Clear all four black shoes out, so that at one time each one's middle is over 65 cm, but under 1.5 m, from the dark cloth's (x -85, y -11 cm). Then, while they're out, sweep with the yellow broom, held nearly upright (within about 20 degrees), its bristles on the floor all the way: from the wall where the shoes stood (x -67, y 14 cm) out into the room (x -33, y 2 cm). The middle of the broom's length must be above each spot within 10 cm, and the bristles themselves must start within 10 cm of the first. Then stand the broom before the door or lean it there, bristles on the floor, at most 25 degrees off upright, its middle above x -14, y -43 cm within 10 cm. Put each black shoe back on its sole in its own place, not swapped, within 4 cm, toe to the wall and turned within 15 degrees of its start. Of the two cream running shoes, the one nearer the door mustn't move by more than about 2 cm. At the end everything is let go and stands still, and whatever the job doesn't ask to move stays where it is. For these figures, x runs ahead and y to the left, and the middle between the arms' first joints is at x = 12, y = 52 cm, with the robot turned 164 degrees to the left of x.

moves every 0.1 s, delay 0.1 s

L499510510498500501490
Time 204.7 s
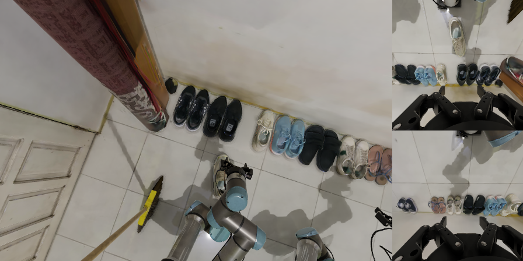C582 R716767195517587546405502531088 L546767252515588544405501531087

L498520519496500501490
L496539538492500503490
L495555553489500504490
L493569565486500505500
L492578573485500505500
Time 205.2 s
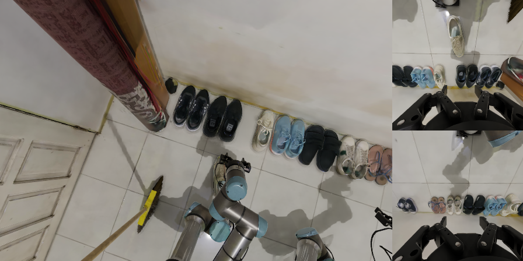C582 R716767195517587546405502531088 L545775260513591539405501531077

L491582578484500505500
L490584581483500505500
L490586582483500505500
L490587582483500505500
L490587582483500506500
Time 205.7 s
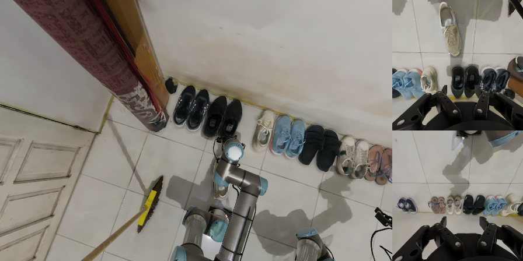C582 R716767195517587546405502531088 L543799283508597523405500531077

L490588583483500506500
L491588579484500505500
L491588574484500505500
L493579557488500504500
L495570542491500503500
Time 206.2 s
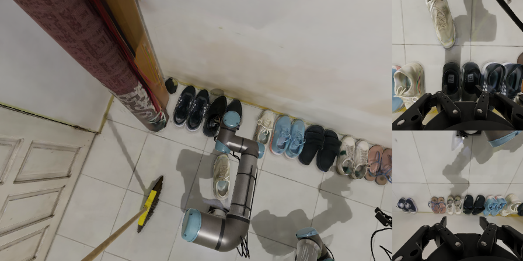C582 R716767195517587546405502531088 L540825307502600506405500531077

L496549526494500502500
L498532515497500501500
L498517508
L499509504
L499504503
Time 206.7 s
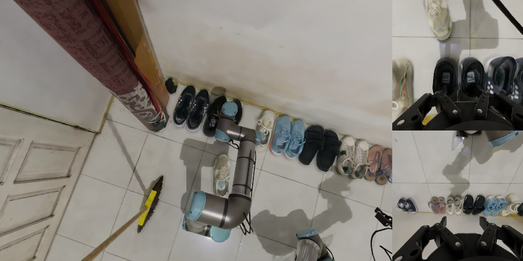C582 R716767195517587546405502531088 L539839315500600500405500531077

L499502502
hold
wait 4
L500510499500501500500
L500520499500503500500
L500532498
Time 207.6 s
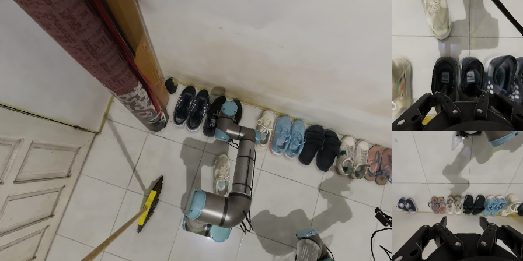C582 R716767195517587546405502531088 L539840316500600500405500531077

L500541498
L500546498
L500548498
L500547498
L500544499
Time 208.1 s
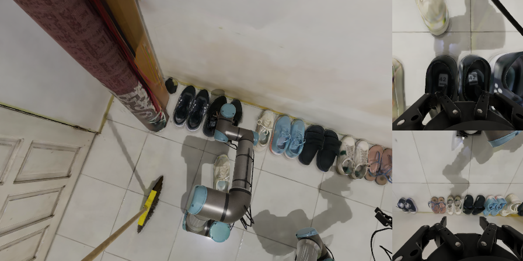C582 R716767195517587546405502531088 L539851316500600500406500533077

L500532499500500500460
L500521499500500500460
L500512499500500500460
L500506499
L500504499500500500460
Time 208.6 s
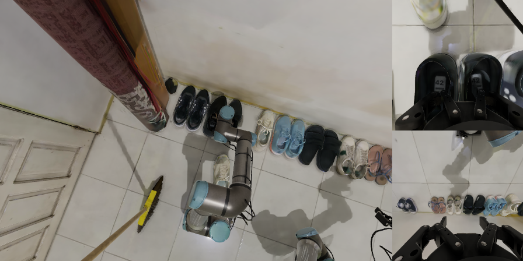C582 R716767195517587546405502531088 L539860316500600500406500533055

L500502499500500500460
L500501499500500500463
L500500499499500500463
L501499499499500500473
L500499499499500500483
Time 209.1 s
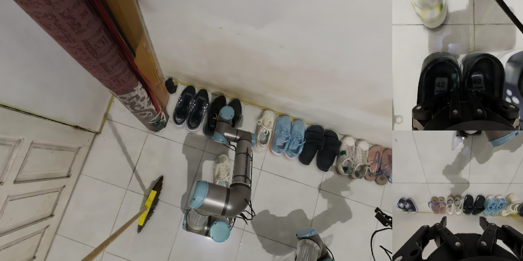C582 R716767195517587546405502531088 L539861315500600500406500534017

L500499500500500500483
L500499500500500500483
L502487499
L504474496
L508449492
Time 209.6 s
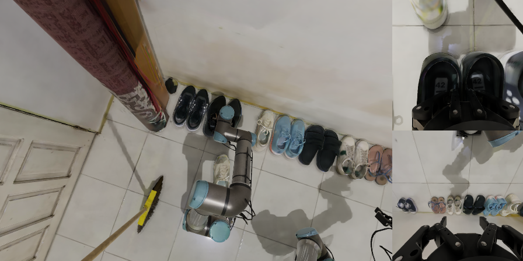C582 R716767195517587546405502531088 L539861315500600499406500533017

L512427490
L516410486
L518400482501501500490
L532407470501507500490
L546417459501513500490
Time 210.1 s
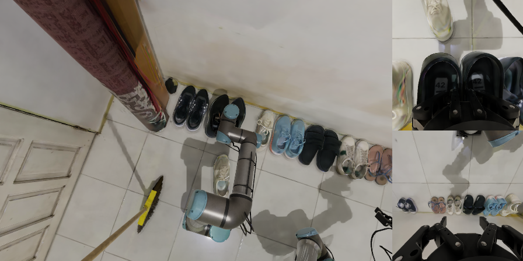C582 R716767195517587546405502531088 L543840311500600499406500534017

L561441447501521500490
L573462439501527500490
L580479432501531500490
L584489429501533499490
L586494428501534499490
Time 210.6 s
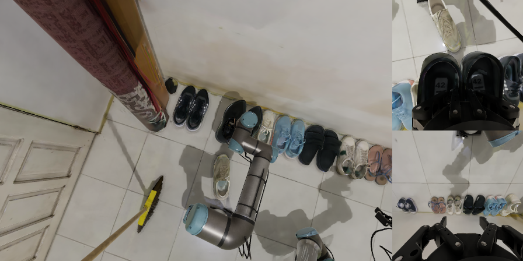C582 R716767195517587546405502531088 L561824296499600499415500553017

L587497427500534499490
L588498427500534499490
L588499427500534499490
L588499427501534499490
L588499426501535499490
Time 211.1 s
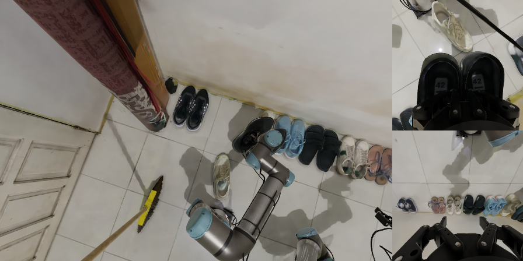C582 R716767195517587546405502531088 L587823274500600499439500579017

L588498426501535499490
L588498426501535500490
L588498426500535500490
L588499426500534500490
L587499426500534500490
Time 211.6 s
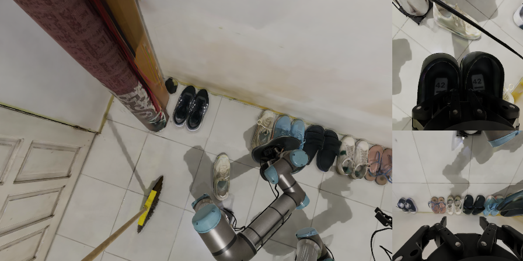C582 R716767195517587546405502531088 L613823252499600500471500596017

L588499426500534499490
L588499426500534499490
L589499426500535499490
L586506429500533499490
L582513431500532499490
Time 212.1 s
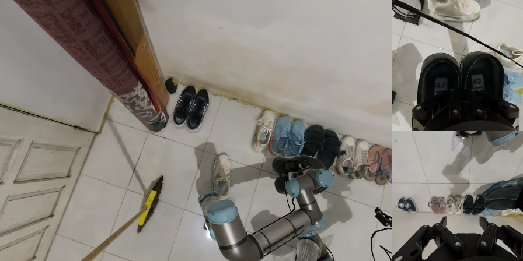C582 R716767195517587546405502531088 L639823230499600500506500600017

L565534445500525499490
L550553458500519499490
L532569473500512499490
L519581484500507500490
L510576491500504500490
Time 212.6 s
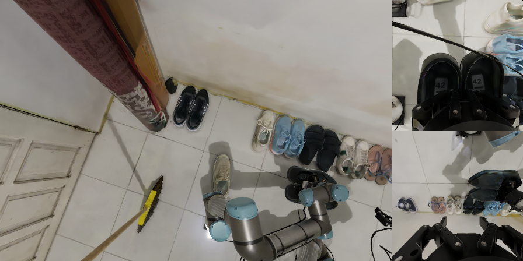C582 R716767195517587546405502531088 L657834215500600500530500595017

L505567495
L502547497
L501530499
L501516499
L501508499
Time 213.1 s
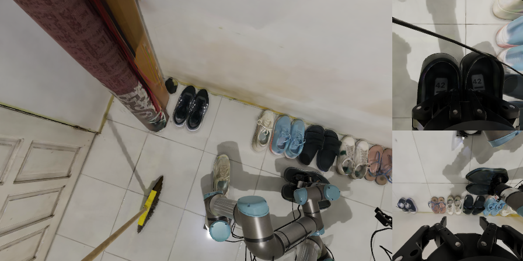C582 R716767195517587546405502531088 L659852214499600500532501595017

L501503499
hold
hold
L500507500
L500513500
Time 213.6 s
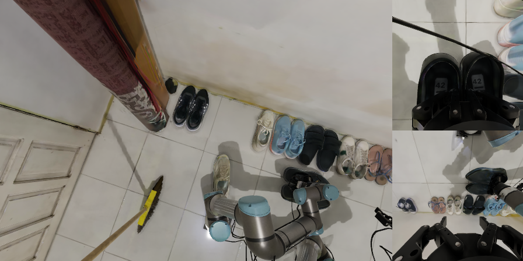C582 R716767195517587546405502531088 L659853213499600500532500595017

L500520500
L500523501
L500519501
L500513501
L500508500500500500540
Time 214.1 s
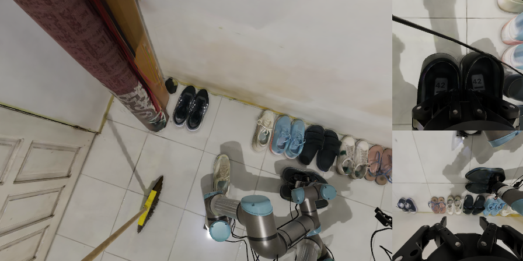C582 R716767195517587546405502531088 L659859213500600500532500595017

L500505500500500500540
L499503500500500500540
L499501500500500500540
L499501500500500500540
L499500501500500500532
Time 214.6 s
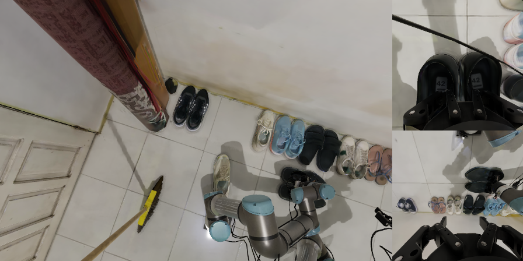C582 R716767195517587546405502531088 L659860213500600500533500595049

L499500501500500500517
L500499501500500500517
L500499500500500500510
L500486500
L500473500
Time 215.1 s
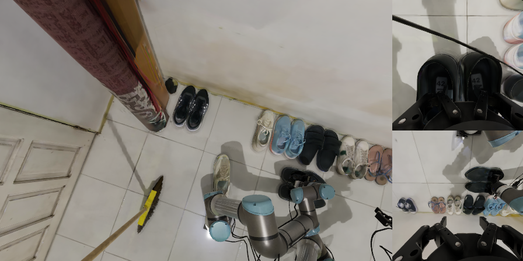C582 R716767195517587546405502531088 L659861213500600500533500595074

L500448500
L501428500
L489420509500496500474
L476417517500493499474
L454437532499487499474
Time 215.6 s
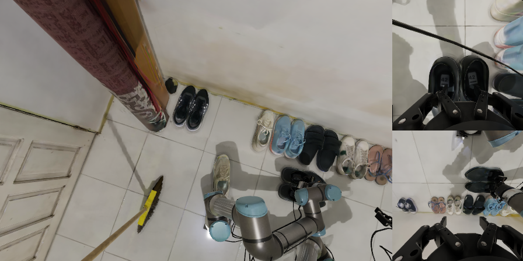C582 R716767195517587546405502531088 L659846214500600500532500595074

L435456544499481499490
L421475553498477499488
L412488558498475499500
L408494561498474499500
L406497562498473498500
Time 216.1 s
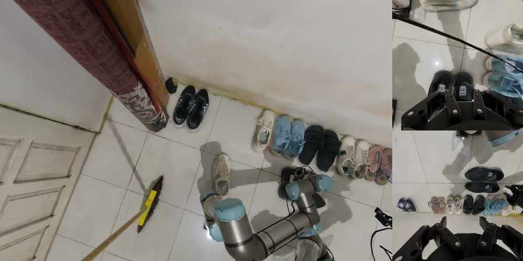C582 R716767195517587546405502531088 L640833227501600499514501599048

L405498563497473498500
L405499563497473498500
L404499564497473498500
L404499563498472499500
L404499563498472499500
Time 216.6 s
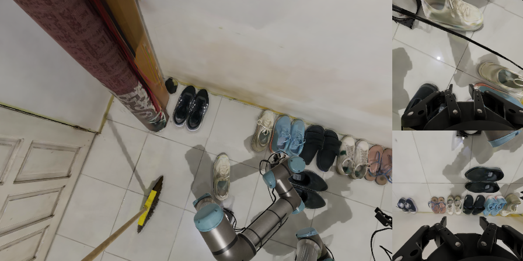C582 R716767195517587546405502531088 L611833247503600496486504599048

L404499563498473499500
L404499563498473499500
L404499564498473498500
L405500564497473498500
L404500564497473498500
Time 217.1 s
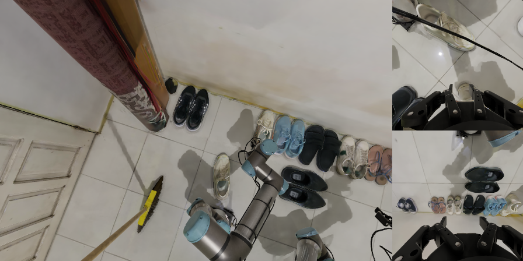C582 R716767195517587546405502531088 L583832266505600495458506591048

L404500564497473498500
L404500564498473499500
L404500565498473499500
L404500565498472499500
L404500565498472499500
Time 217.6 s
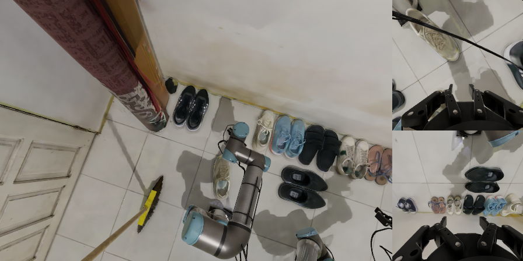C582 R716767195517587546405502531088 L554832286508600494435509575048

L404500565497472499500
L404500564497473498500
L404500564497473498500
L406503563498473498500
L409507561498474499500
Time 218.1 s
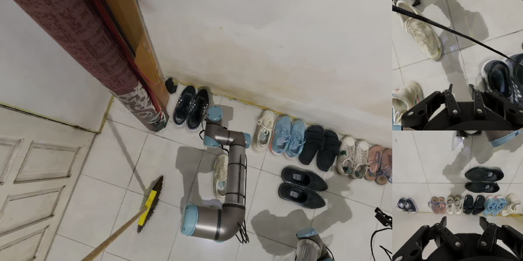C582 R716767195517587546405502531088 L526832305511599494416512554048

L428516549498479499500
L446524537499484499500
L466521523499490500500
L481516513500494500500
L490509507500497500500
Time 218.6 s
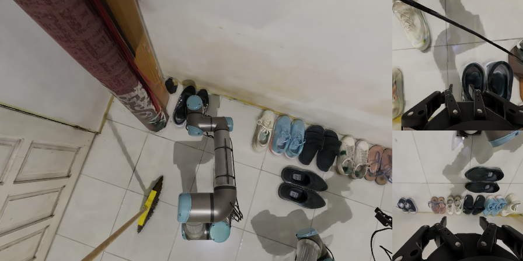C582 R716767195517587546405502531088 L506837319513599495408514536048

L496505504
L498502503
L499501502
hold
hold
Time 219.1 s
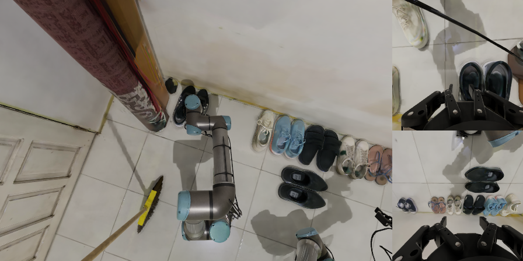C582 R716767195517587546405502531088 L504839320513599495407514534048

hold
L501509500500499500500
L502518500500497500500
L503529500
L504538499
L505542498
L507545498
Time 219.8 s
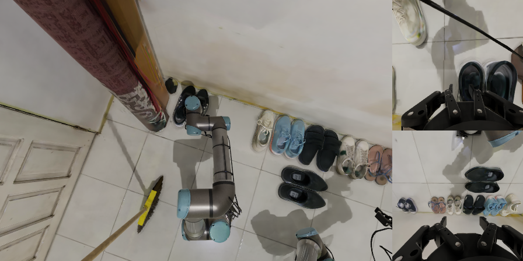C582 R716767195517587546405502531088 L504844321513599496406514531048

L507542497
L507540497
L505529497
L504519498
L503511498500500500460
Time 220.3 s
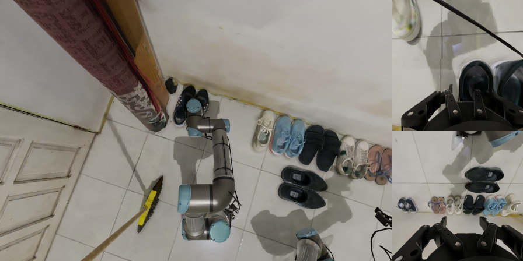C582 R716767195517587546405502531088 L506856320513599496406514531048

L502505499500500500460
L502503499500500500460
L501502499
L501501499499500500466
L501500499499500500482
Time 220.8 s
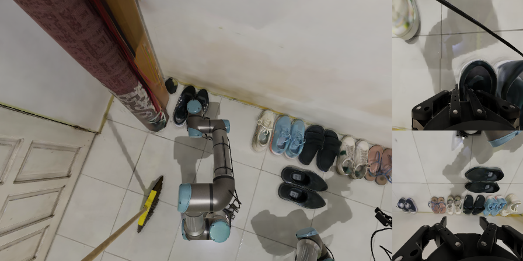C582 R716767195517587546405502531088 L506858320513599496406514531016

L501500499499500500486
L501500499499500500486
L502487497500500500486
L504474495
L507449491
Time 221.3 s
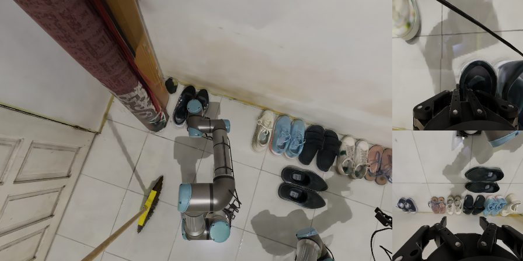C582 R716767195517587546405502531088 L506858320513599495406514531013

L510425489
L514407484
L517396480
L528406463
L538418448
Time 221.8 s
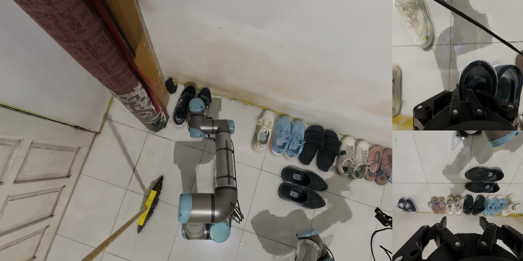C582 R716767195517587546405502531088 L510837316513599495406514531013

L549443431
L556464418
L561480411
L563490407501499500490
L564494406
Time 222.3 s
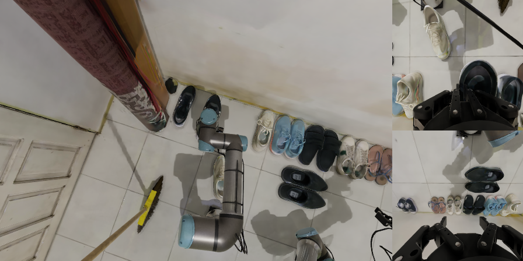C582 R716767195517587546405502531088 L525821295513599495406514531013

L564497405
L564498404
L565499404500499499490
L565499404
L565499404
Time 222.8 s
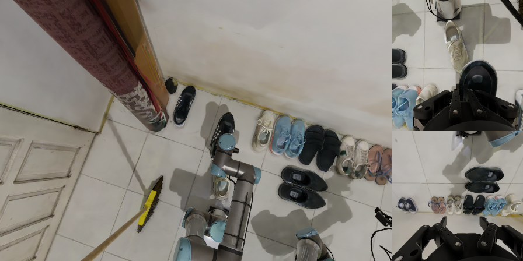C582 R716767195517587546405502531088 L545820267513599495406514530013

L564499405
L564499404501499500490
L564500405
L563500405
L561506408
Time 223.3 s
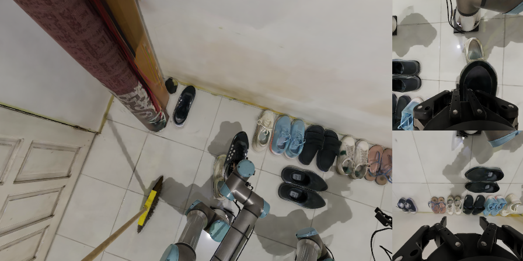C582 R716767195517587546405502531088 L565820238513599495405514529013

L559512410500499500490
L548533428
L536552444
L523569465
L513580480
